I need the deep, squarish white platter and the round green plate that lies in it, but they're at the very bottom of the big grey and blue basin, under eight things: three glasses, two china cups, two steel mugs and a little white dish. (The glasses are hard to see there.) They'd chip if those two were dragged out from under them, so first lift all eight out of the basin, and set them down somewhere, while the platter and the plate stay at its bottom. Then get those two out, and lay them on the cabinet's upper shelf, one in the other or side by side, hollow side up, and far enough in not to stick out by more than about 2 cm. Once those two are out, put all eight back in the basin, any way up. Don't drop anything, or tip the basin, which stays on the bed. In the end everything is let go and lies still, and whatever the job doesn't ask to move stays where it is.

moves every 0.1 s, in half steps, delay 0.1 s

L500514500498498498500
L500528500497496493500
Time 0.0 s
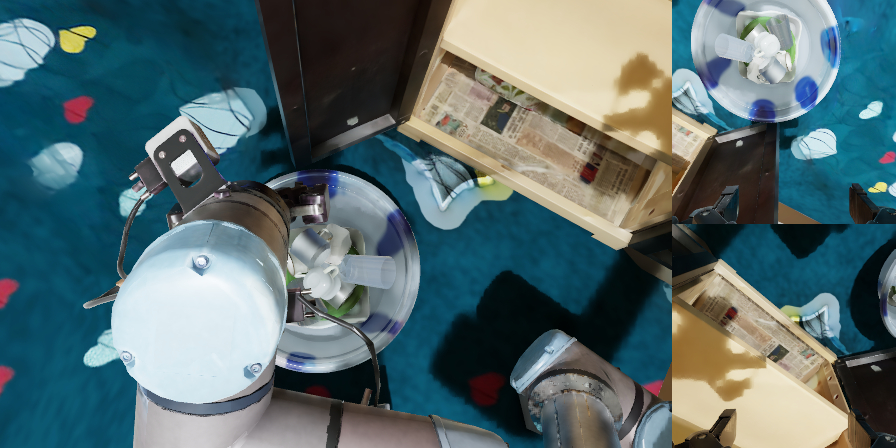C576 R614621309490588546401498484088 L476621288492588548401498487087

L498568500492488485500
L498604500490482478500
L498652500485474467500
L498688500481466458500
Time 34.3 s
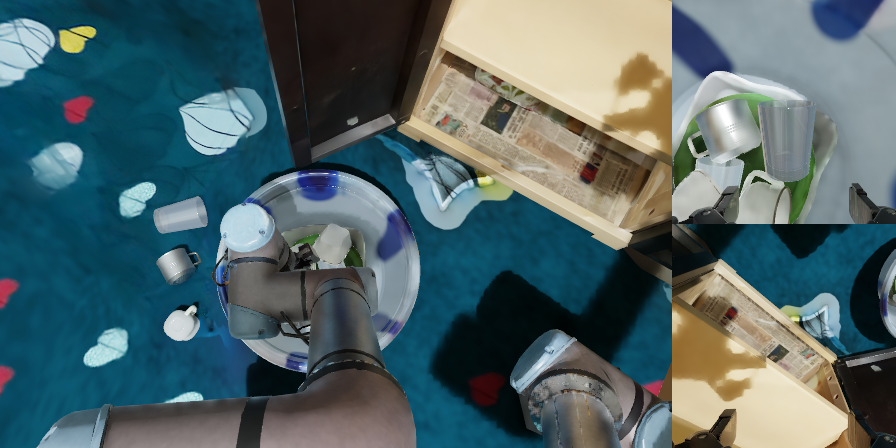C576 R614621309490588546401498484088 L473740280510599489410504456087

L505520493
L503510496
L501506496
L500504498
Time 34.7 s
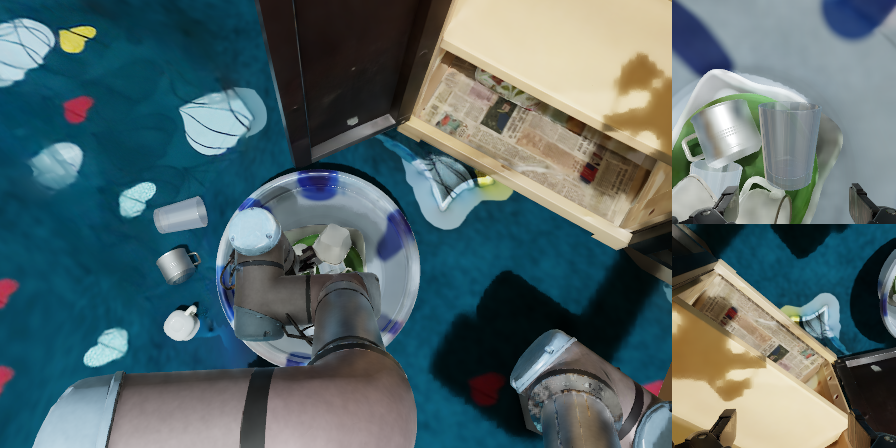C576 R614621309490588546401498484088 L474743279509599488411502454087

L500504498
hold
hold
hold
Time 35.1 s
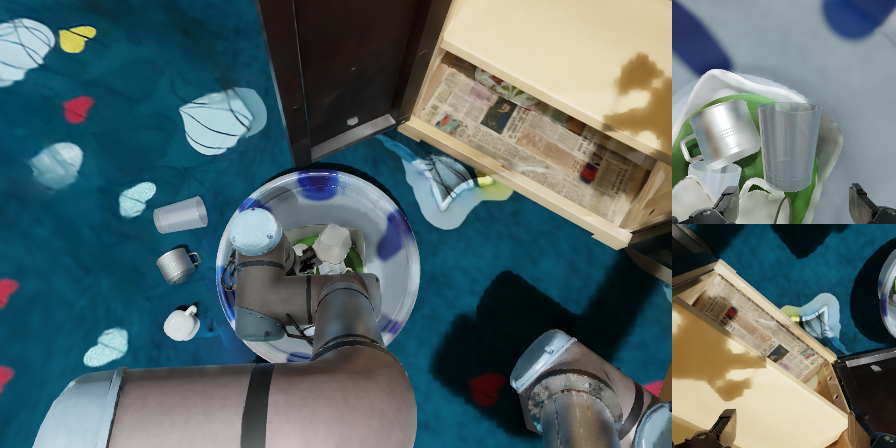C576 R614621309490588546401498484088 L474744279509599488411502454087

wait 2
L500510500
L502522500500502500500
L503546496498504500500
L505568495
L505580493
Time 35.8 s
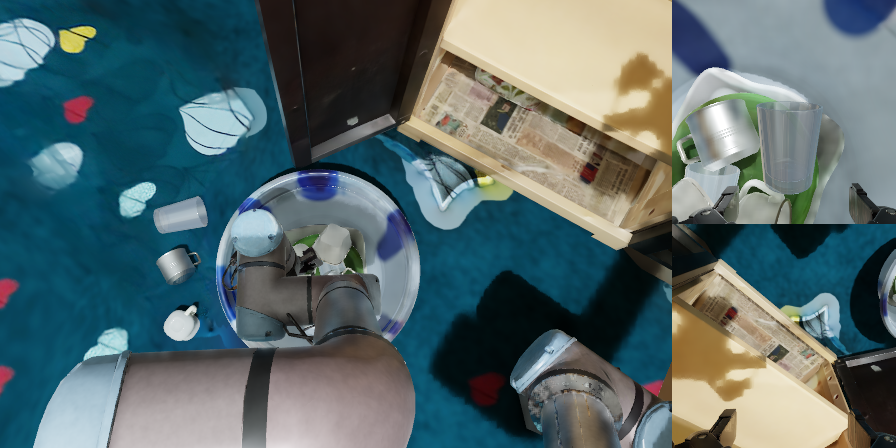C576 R614621309490588546401498484088 L475746278509599488411502455087

L506586491
L508588489
L508586489
L508574491
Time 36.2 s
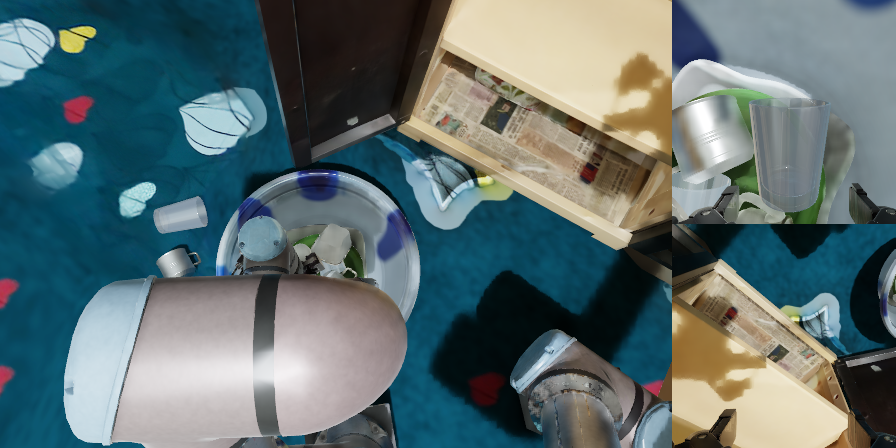C576 R614621309490588546401498484088 L475756278508599487410502456087

L506560491
L503540494
L503524496
L502512498500500500460
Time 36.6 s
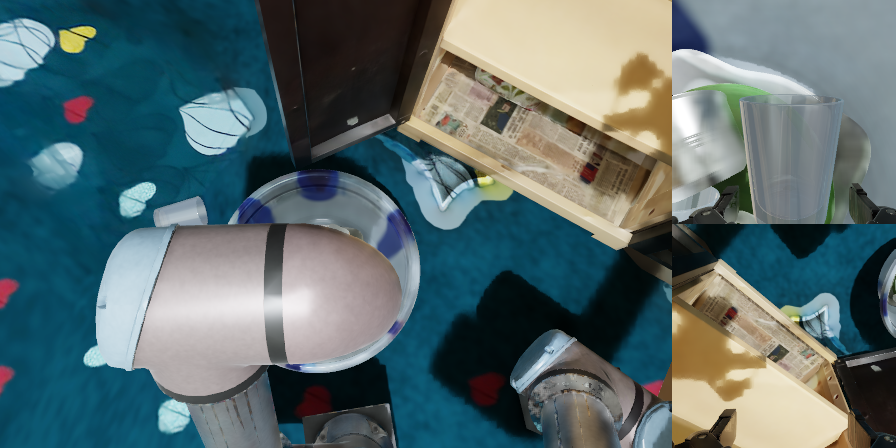C576 R614621309490588546401498484088 L476764277508599487410502456087

L500502500500500500460
L500498500500500500460
hold
L500496500500500500460
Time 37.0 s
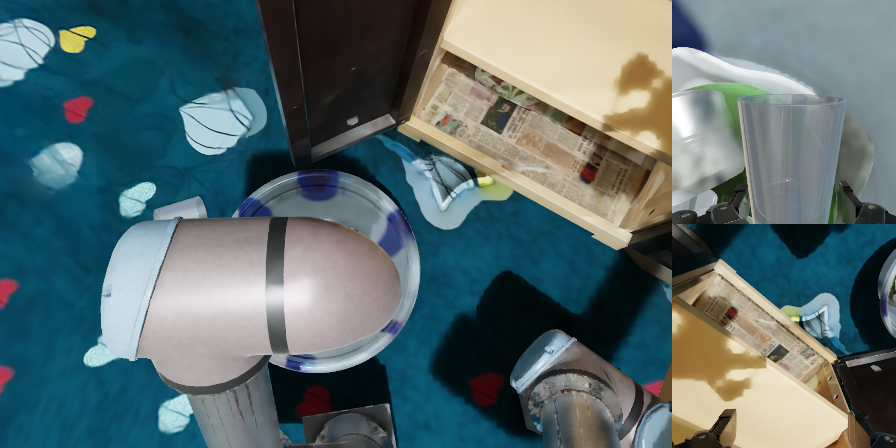C576 R614621309490588546401498484088 L476765276508599487410502456067

L500496500500500500460
L500498502500500500460
L500498502500500500460
hold
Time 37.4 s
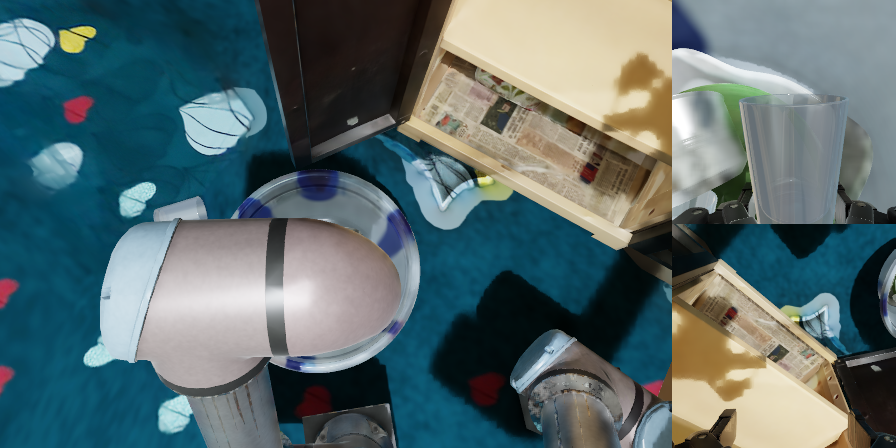C576 R614621309490588546401498484088 L476765276508599487410502456062

hold
L500486502
L500474502
L494438497
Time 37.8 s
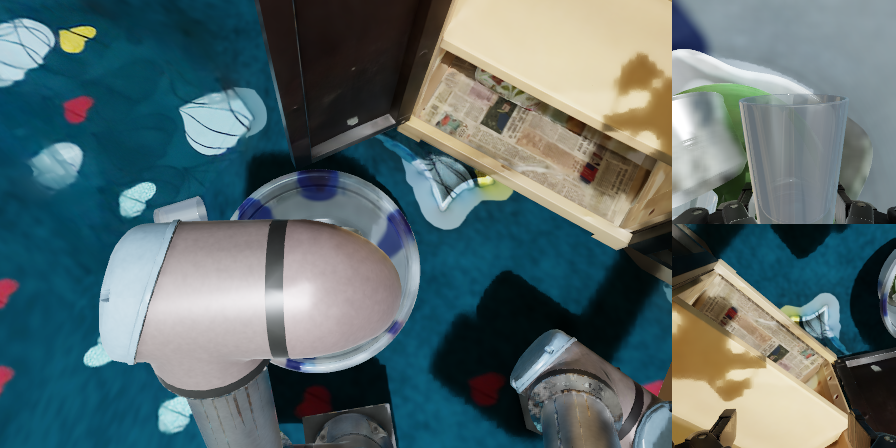C576 R614621309490588546401498484088 L476764276508599486410502456062

L491406492502500500490
L475364480504500501490
L461332469506500503490
L448308459508500503490
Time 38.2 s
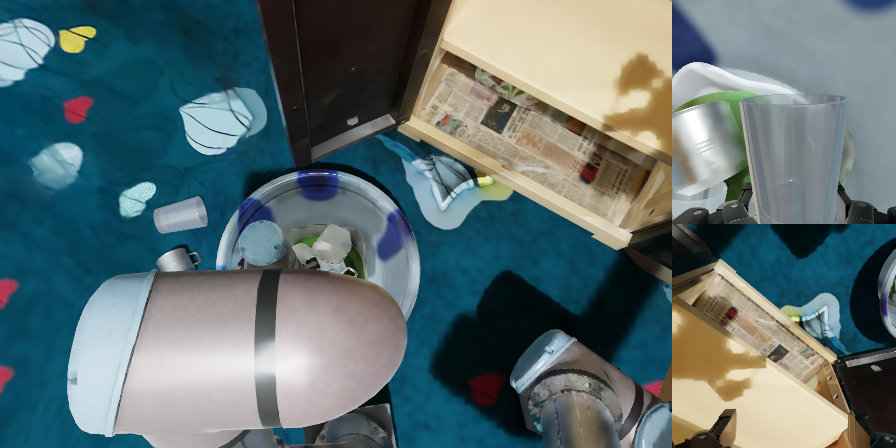C576 R614621309490588546401498484088 L475754276508599487410502456062

L439296451508500503490
L425294441510500504490
L414296433509500506490
L390320419513500506490
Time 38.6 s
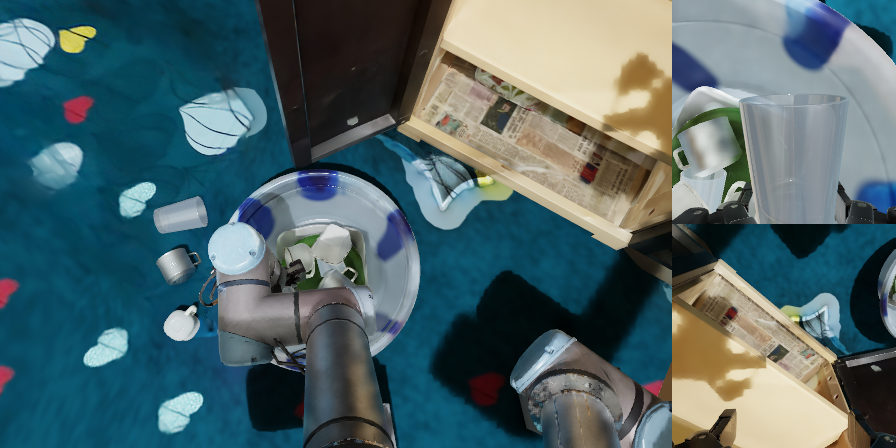C576 R614621309490588546401498484088 L467730271507599491410502456062

L370342403515500509490
L349394387515500509490
L334440377517500509490
L334508377517500509490
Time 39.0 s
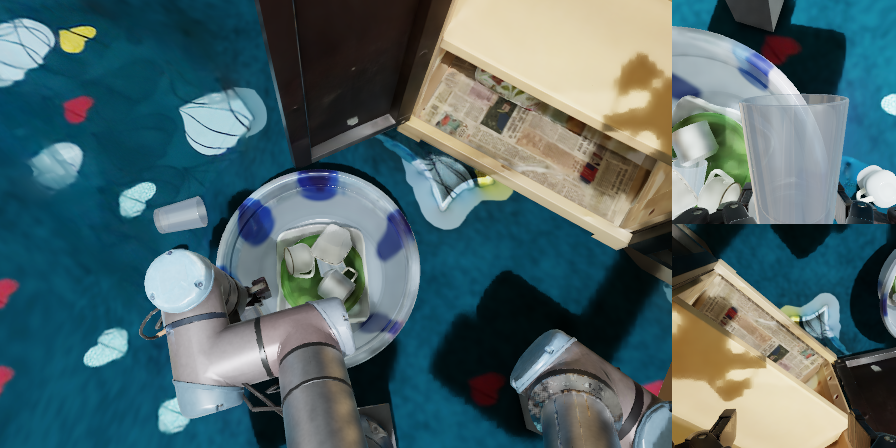C576 R614621309490588546401498484088 L452710260504600496410502456062

L340562382517500509490
L360618395515500509490
L380658407513500508490
L402688422511500506490
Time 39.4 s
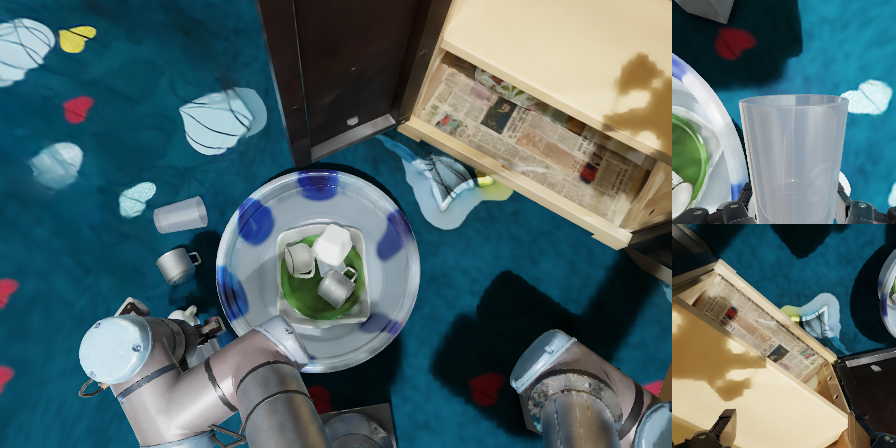C576 R614621309490588546401498484088 L433715247500600504410502456062

L418706433509500506490
L433708442510500504490
L442706448508500503490
L455684456508500503490
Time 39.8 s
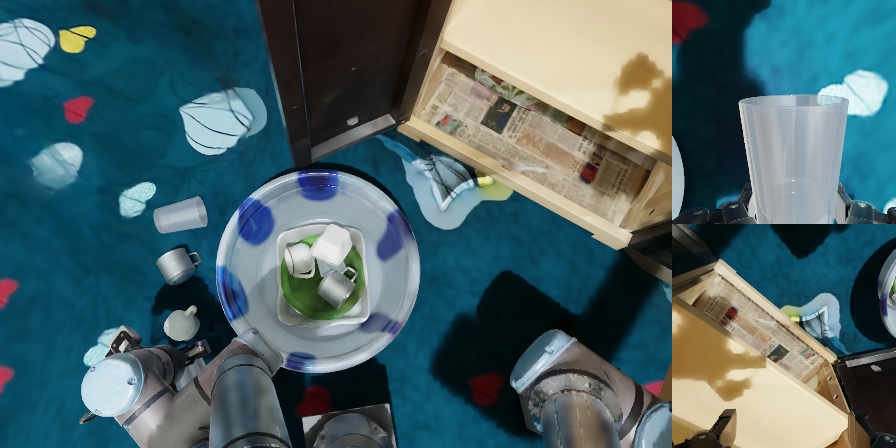C576 R614621309490588546401498484088 L421739239498600508410501456062

L464664463506500503490
L476632476
L487608484
L493580491
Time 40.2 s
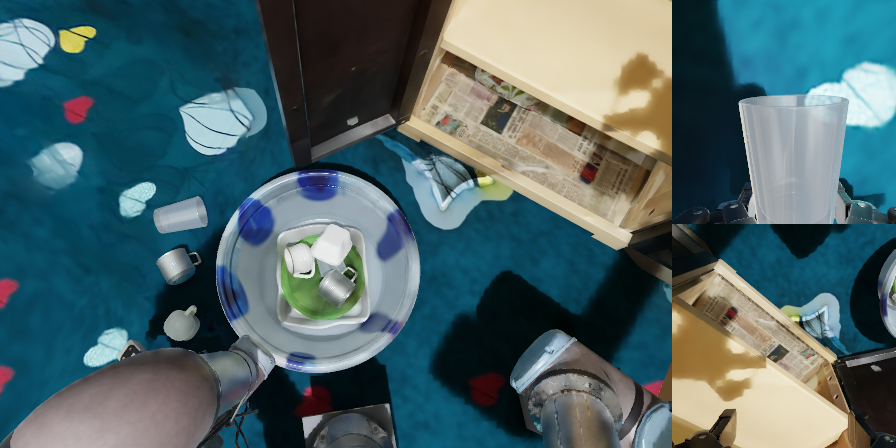C576 R614621309490588546401498484088 L416759235496599511410501456062

L497558493
L499538496
L500522498
L502512498
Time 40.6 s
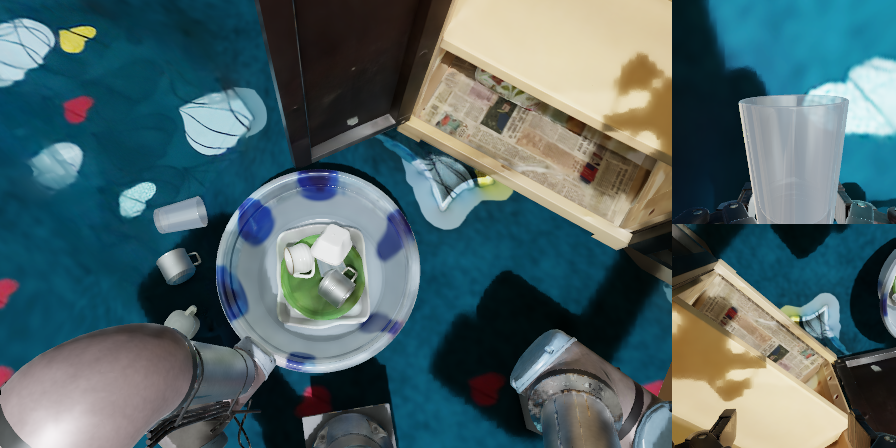C576 R614621309490588546401498484088 L416766234496599511410501456062

L502508498
L502504498
L502504498
hold
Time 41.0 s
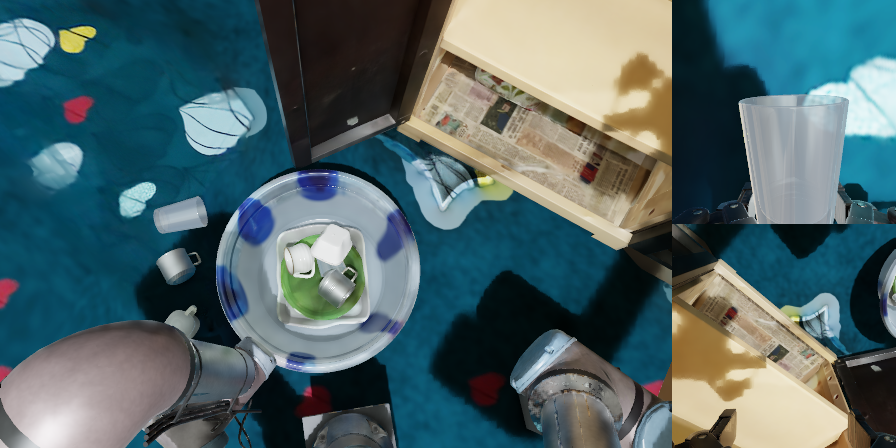C576 R614621309490588546401498484088 L416767234496599511410501456062

hold
hold
L500500500500500500520
L500498500500500500520
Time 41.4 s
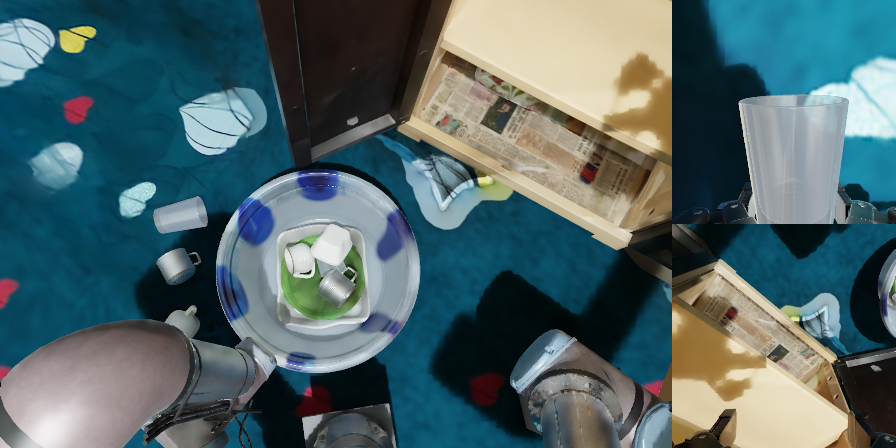C576 R614621309490588546401498484088 L416768234496599511410501456062

L500498500500500500520
L500498500500500500520
L500498500500500500514
hold
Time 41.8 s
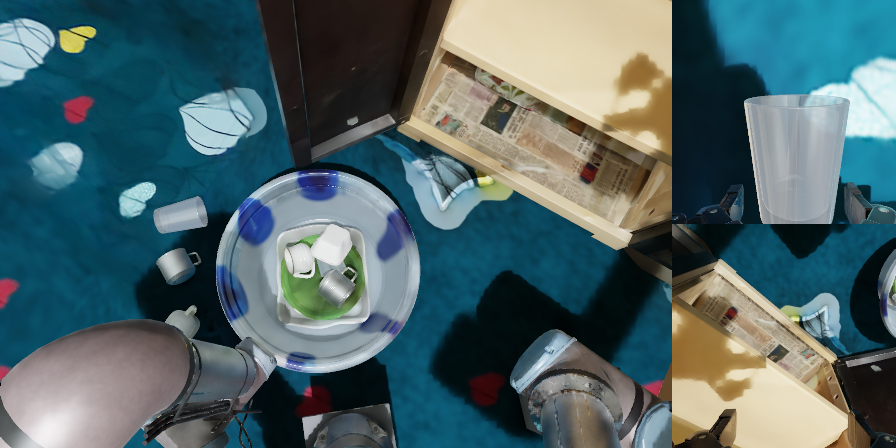C576 R614621309490588546401498484088 L416768234496599511410501456082

hold
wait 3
L500488498
L500476498
L507442497
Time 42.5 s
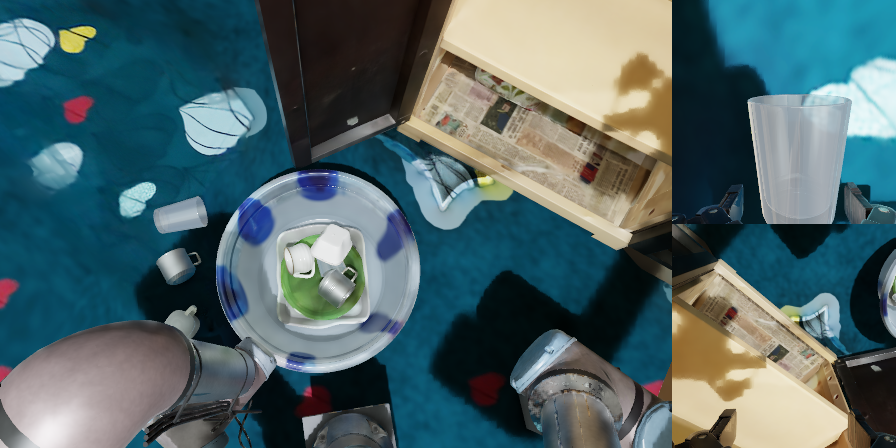C576 R614621309490588546401498484088 L416767234496599511410501456082

L511410498500498498500
L533370510499496492500
L551340521498492488500
L571320534497490483500
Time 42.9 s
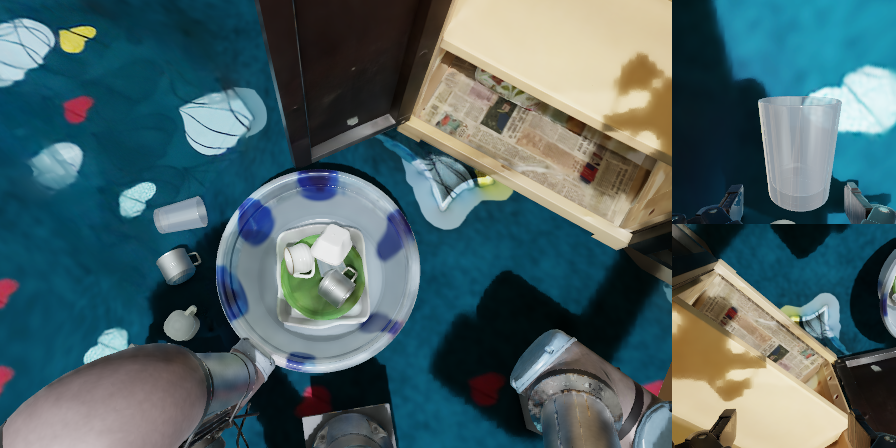C576 R614621309490588546401498484088 L417757234497599511410502456082

L584308543497486479500
L603312552496484475500
L618318560494482473500
L640342574493480468500
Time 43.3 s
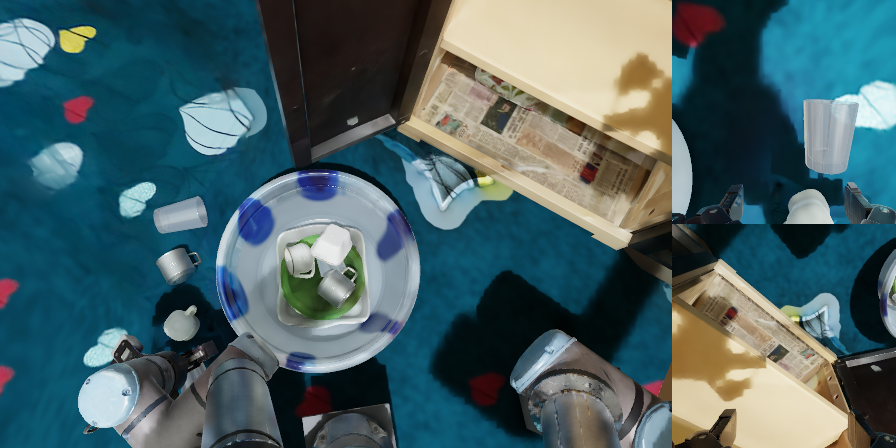C576 R614621309490588546401498484088 L427735239505599510413509451082

L660366586490478464500
L679408595488476462500
L689442603487474459500
L695484606487474459505
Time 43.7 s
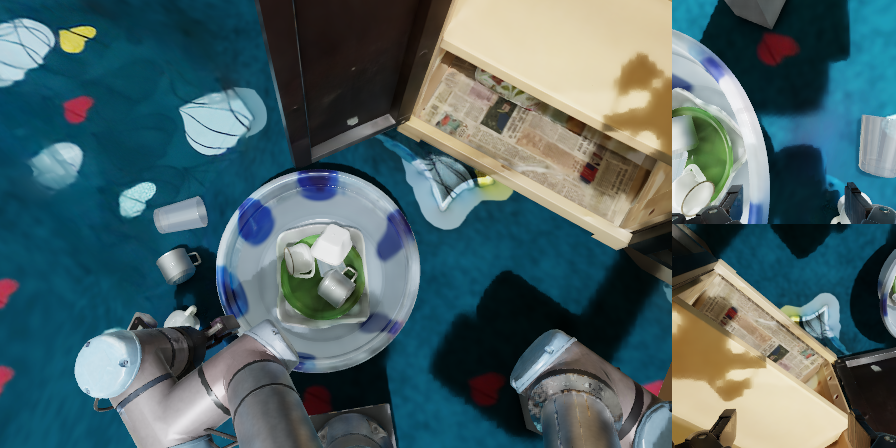C576 R614621309490588546401498484088 L445718249519598508420520443082

L697514608487474459505
L687556603486476463506
L679590595486478465506
L656612583487482471500
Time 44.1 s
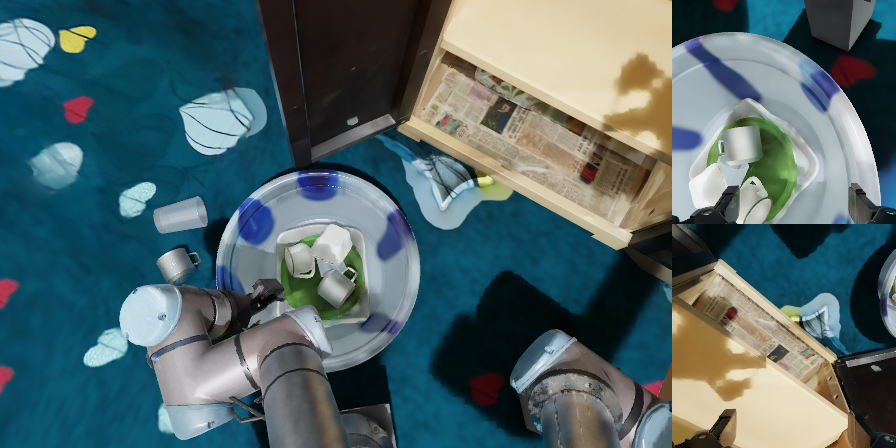C576 R614621309490588546401498484088 L468719262534594506431529434086

L638626572488484476500
L612620556491488480500
L592610542492492485500
L567586525495494491500
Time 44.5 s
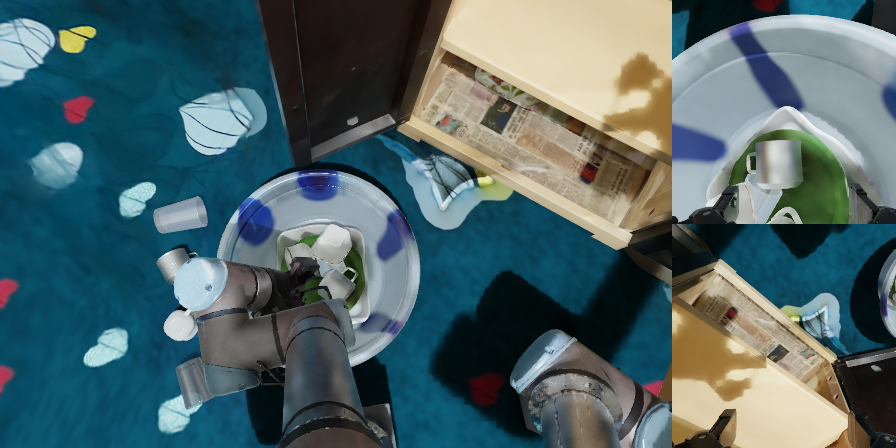C576 R614621309490588546401498484088 L485733272544590504439533428087

L548568514497498493500
L529544507
L518528503
L510516502
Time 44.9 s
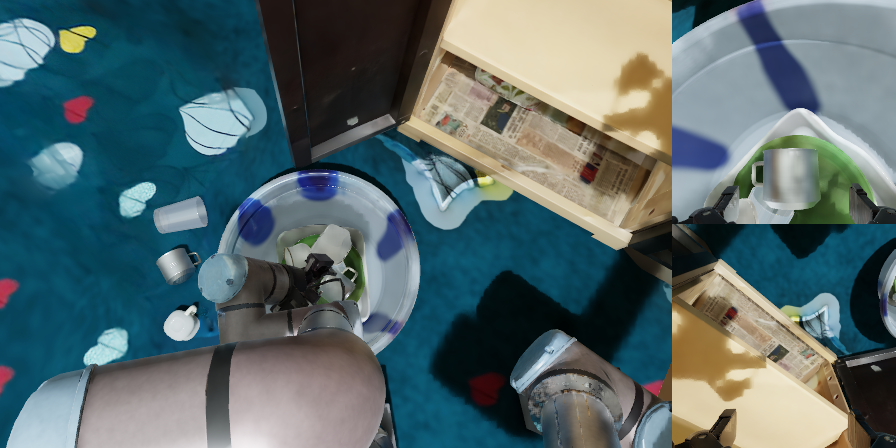C576 R614621309490588546401498484088 L491742275546588503441534426087

L504508501
L502504500
hold
hold
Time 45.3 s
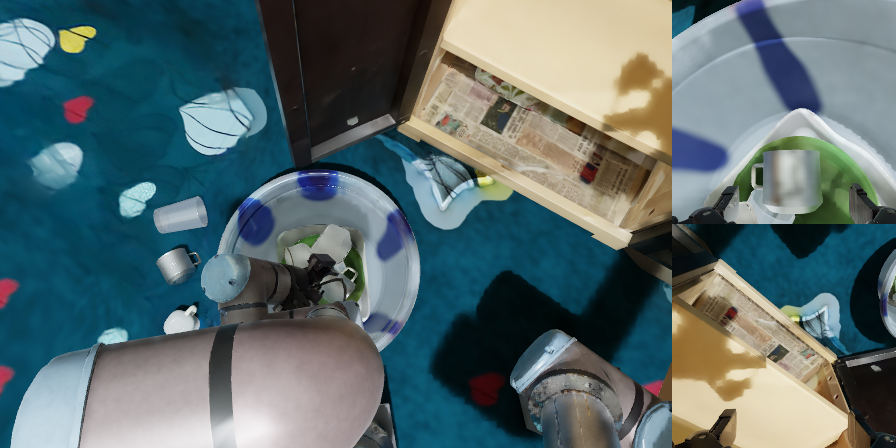C576 R614621309490588546401498484088 L492743275547588503441534426087

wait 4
L504510501
L508520499
L520544499
L531564499
L537576498
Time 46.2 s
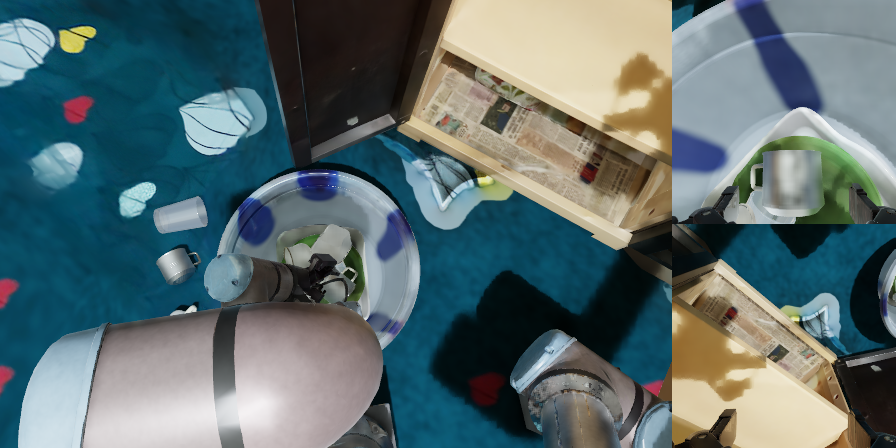C576 R614621309490588546401498484088 L493745275547588503441534426087

L541580499
L541578499
L541576499
L535564500
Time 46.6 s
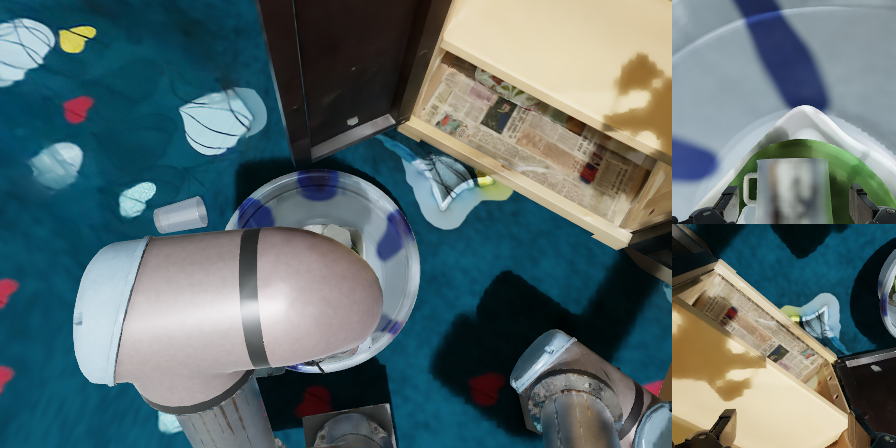C576 R614621309490588546401498484088 L498755275547588503441534426087

L529552499
L518534499
L510520500
L504510499502498500460
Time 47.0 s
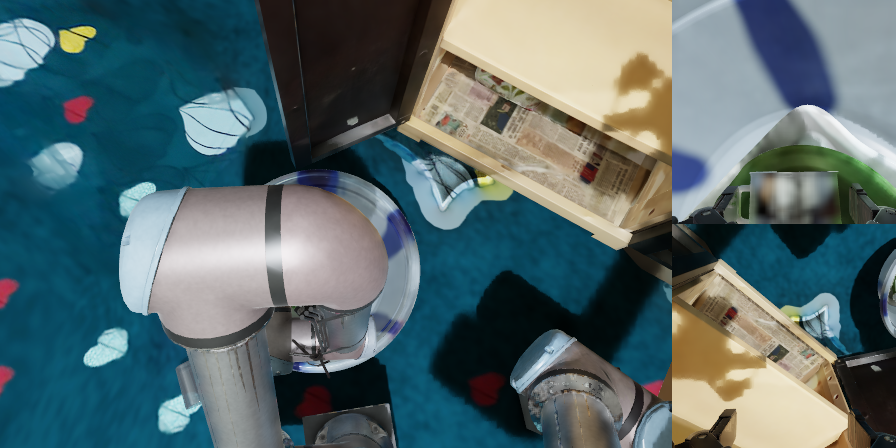C576 R614621309490588546401498484088 L501761275547588503441534426087

L502502500502498500460
L500500500502498500460
L498498498
L498498498500500500460
